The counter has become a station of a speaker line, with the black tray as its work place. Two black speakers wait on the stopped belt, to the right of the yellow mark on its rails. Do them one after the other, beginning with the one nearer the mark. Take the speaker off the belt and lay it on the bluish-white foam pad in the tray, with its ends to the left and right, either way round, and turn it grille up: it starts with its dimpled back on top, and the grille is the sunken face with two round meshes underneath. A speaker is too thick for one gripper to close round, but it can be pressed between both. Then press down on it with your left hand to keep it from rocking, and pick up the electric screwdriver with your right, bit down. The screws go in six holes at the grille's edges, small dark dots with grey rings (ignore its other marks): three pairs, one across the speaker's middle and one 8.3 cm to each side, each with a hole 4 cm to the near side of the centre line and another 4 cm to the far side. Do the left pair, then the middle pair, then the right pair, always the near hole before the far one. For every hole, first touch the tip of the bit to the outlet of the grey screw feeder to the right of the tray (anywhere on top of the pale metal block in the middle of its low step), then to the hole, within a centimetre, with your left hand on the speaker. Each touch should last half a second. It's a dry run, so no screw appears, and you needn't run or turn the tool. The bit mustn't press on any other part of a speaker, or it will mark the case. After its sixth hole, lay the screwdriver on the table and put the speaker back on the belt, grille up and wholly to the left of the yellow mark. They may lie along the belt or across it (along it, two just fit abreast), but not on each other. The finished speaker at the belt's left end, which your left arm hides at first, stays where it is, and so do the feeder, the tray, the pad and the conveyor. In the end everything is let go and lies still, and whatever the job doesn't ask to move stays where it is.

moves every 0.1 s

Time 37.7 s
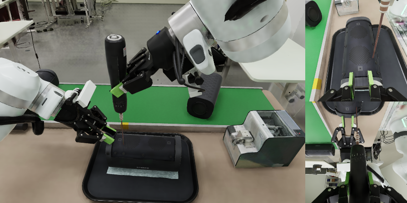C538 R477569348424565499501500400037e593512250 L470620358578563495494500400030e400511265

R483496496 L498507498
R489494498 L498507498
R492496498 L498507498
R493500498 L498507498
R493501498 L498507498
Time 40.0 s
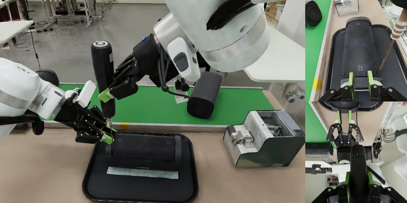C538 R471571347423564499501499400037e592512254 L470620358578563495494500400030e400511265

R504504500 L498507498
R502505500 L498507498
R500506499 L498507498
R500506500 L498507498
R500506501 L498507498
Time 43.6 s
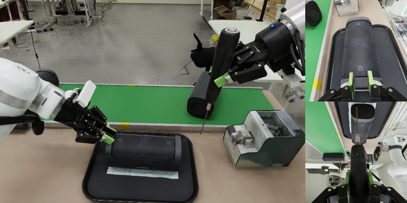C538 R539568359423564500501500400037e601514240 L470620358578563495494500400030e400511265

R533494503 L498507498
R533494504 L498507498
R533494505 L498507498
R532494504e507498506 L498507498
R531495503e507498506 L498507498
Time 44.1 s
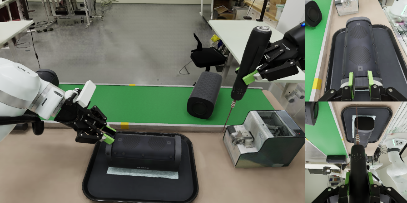C538 R557568362423564500501500400037e602513242 L470620358578563495494500400030e400511265

R532495504 L498507498
R533496504 L498507498
R534497505 L498507498
R533498504 L498507498
R523501502 L498507498
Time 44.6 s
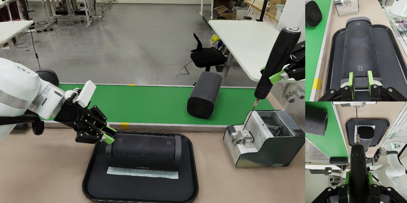C538 R574569365423564500501500400037e604512247 L470620358578563495494500400030e400511265

R513504500 L498507498
R503504499 L498507498
R501502499 L498507498
R500501499 L498507498
R500502499 L498507498
R500503499 L498507498
R501504499 L498507498
R501504499 L498507498
R502504499 L498507498
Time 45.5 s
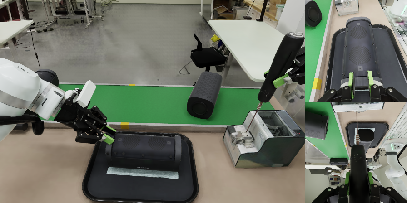C538 R576572365423564499501500400037e605512249 L470620358578563495494500400030e400511265

R502504499 L498507498
R502504499 L498507498
R501504499 L498507498
R501504499 L498507498
R501504499 L498507498
R501504499 L498507498
R500496499 L498507498
R500489499 L498507498
R486484499 L498507498
R472479499 L498507498
R461485498 L498507498
R462492499 L498507498
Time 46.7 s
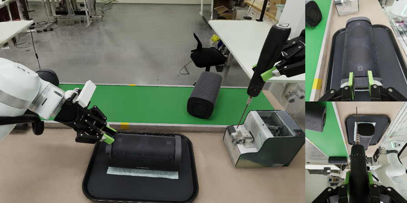C538 R567567365424565499502500400037e604512247 L470620358578563495494500400030e400511265

R466496499 L498507498
R465495499 L498507498
R464493499 L498507498
R464494499 L498507498
R464495499 L498507498
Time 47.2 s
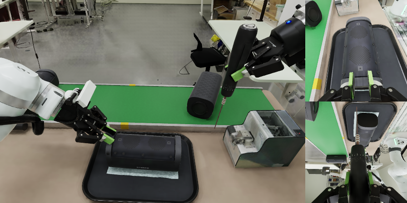C538 R549568365424565499502500400037e603512246 L470620358578563495494500400030e400511265

R464494499 L498507498
R464494499 L498507498
R464494500 L498507498
R464494501 L498507498
R464494501 L498507498
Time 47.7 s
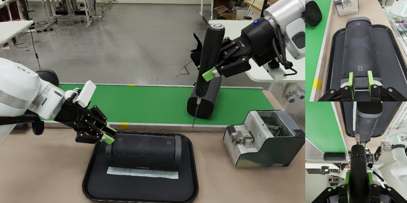C538 R529568365424565499501500400037e601512248 L470620358578563495494500400030e400511265

R464494500 L498507498
R463494500 L498507498
R464493500 L498507498
R463494501 L498507498
R464494501 L498507498
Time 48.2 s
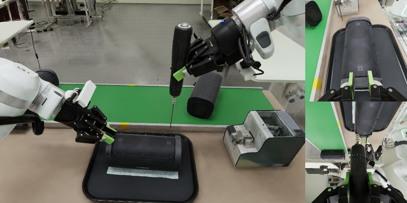C538 R512568366424565499501500400037e599511252 L470620358578563495494500400030e400511265

R464494500 L498507498
R463493500 L498507498
R463493500 L498507498
R463493500 L498507498
R463495501 L498507498
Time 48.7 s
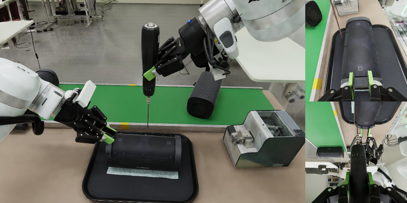C538 R494568366424565499501500400037e596511259 L470620358578563495494500400030e400511265

R463494501 L498507498
R465495500 L498507498
R479494500 L498507498
R484495500 L498507498
R483495500 L498507498
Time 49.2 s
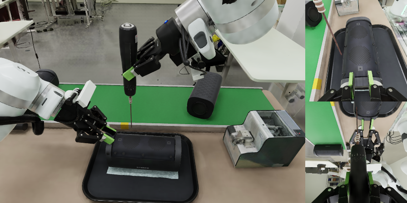C538 R483568366423564499501500400037e593510265 L470620358578563495494500400030e400511265

R479496499 L498507498
R483496500 L498507498
R491494500 L498507498
R493496499 L498507498
R494500499 L498507498
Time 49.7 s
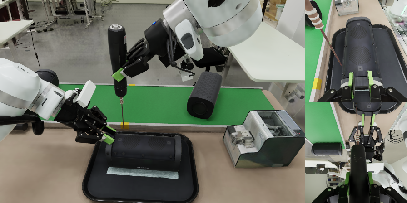C538 R476570366424564499501500400037e592511269 L470620358578563495494500400030e400511265

R493502499 L498507498
R494501499 L498507498
R494499499 L498507498
R494498499 L498507498
R495496499 L498507498
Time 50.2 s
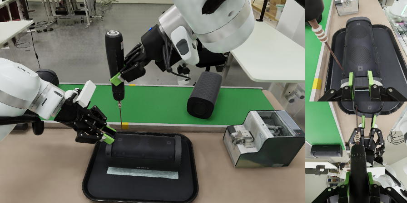C538 R474573366424565499501500400037e591511270 L470620358578563495494500400030e400511265

R497494499 L498507498
R498493499 L498507498
R498493498 L498507498
R499496498 L498507498
R500498499 L498507498
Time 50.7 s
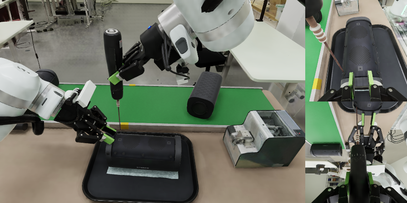C538 R474571366423564499501500400037e591511270 L470620358578563495494500400030e400511265

L498507498
L498507498
L498507498
L498507498
L498507498
L498507498
L498507498
R499502500 L498507498
R498504500 L498507498
R499507500 L498507498
R499508501 L498507498
R500506501 L498507498
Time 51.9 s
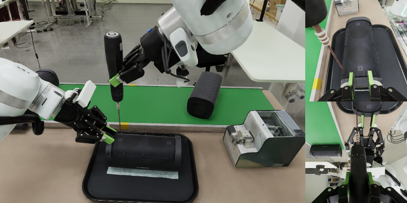C538 R474573366423564499501499400037e591511271 L470620358578563495494500400030e400511265

R500504500 L498507498
R500504500 L498507498
R501504500 L498507498
R501504500 L498507498
R501504500 L498507498
R501504500 L498507498
R501504500 L498507498
R501504500 L498507498
R501504500 L498507498
R500496500 L498507498
R500488500 L498507498
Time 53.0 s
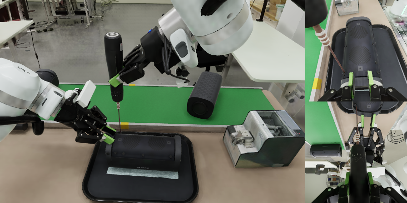C538 R474573366423564499501499400037e591511270 L470620358578563495494499400030e400511265

R511480500 L498507498
R521474500 L498507498
R533483499 L498507498
R535493498 L498507498
R534498498 L498507498
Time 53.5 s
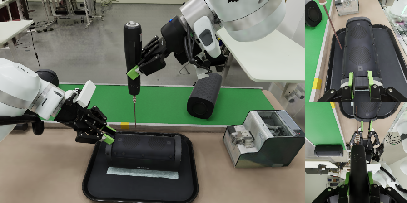C538 R487568366424565499501499400037e594510263 L470620358578563495494499400030e400511265

R533494499 L498507498
R534494498 L498507498
R533495498 L498507498
R533495498 L498507498
R534495499 L498507498
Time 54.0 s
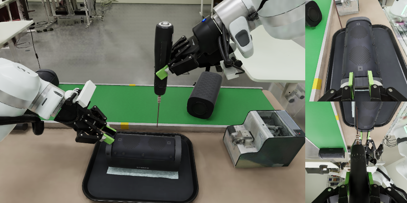C538 R505567366423564499501500400037e598511255 L470620358578563495494499400030e400511265

R534496499 L498507498
R535496498 L498507498
R534495498 L498507498
R534495498 L498507498
R534496498 L498507498
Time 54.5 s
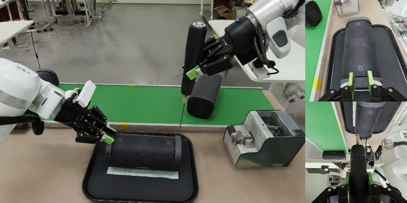C538 R522567366423564499501500400037e600512250 L470620358578563495494499400030e400511265

R534496498 L498507498
R534495498 L498507498
R534495499 L498507498
R534496499 L498507498
R534496499 L498507498
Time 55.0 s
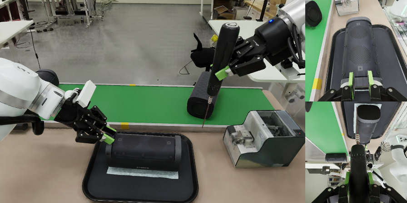C538 R541567366423564499501500400037e602512247 L470620358578563495494499400030e400511265

R535496498 L498507498
R535495498 L498507498
R534496498 L498507498
R534496498e507501498 L498507498
R535496499e507500500 L498507498
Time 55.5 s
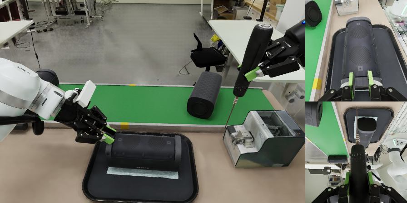C538 R557567365423564499501500400037e604513246 L470620358578563495494499400030e400511265

R535496499 L498507498
R533498499 L498507498
R533500500 L498507498
R524503500 L498507498
R515505500 L498507498
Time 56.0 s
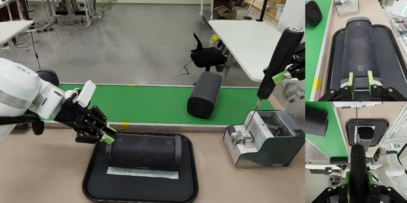C538 R575569365423564499501500400037e606512248 L470620358578563495494499400030e400511265

R504506500 L498507498
R502505500 L498507498
R501502500 L498507498
R501502500 L498507498
R501502500 L498507498
R501503500 L498507498
R502503500 L498507498
R503503500 L498507498
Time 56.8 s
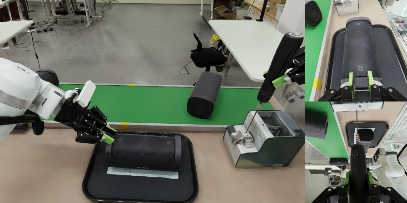C538 R575572365423564499501500400037e606512248 L470620358578563495494499400030e400511265

R503503500 L498507498
R502503500 L498507498
R502503500 L498507498
R502503500 L498507498
R502503500 L498507498
R501503500 L498507498
R500496500 L498507498
R499488500 L498507498
R486483497 L498507498
R472479494 L498507498
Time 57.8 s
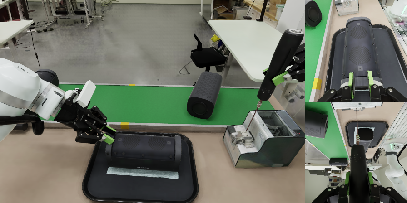C538 R573569364424565498501499400037e606512247 L470620358578563495494499400030e400511265

R462485491 L498507498
R463492492 L498507498
R466495492 L498507498
R464493492 L498507498
R463492492 L498507498
